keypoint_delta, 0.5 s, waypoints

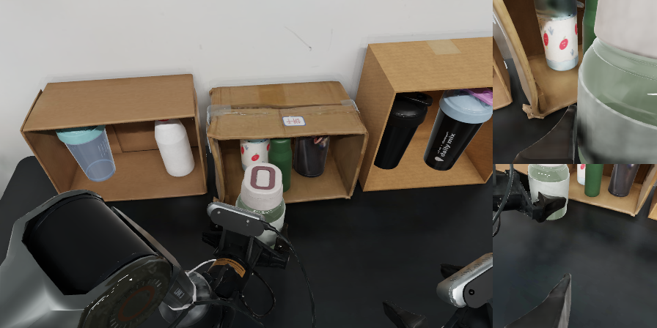R 219 484 216, -40 57 72, 87 0 49, 98. L 6 556 376, 33 36 87, 93 2 -36, 85. Camera 635, -2 73 68, 100 3 0

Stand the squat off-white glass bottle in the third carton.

R500500500 L328476535466493525492495494
